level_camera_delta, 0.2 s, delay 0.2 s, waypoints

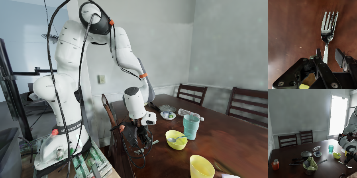R 48 425 412, 18 98 9, -52 2 86, 35. Camera 457, -1 22 98, 100 4 0

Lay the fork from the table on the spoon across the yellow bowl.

R503515501502499500499
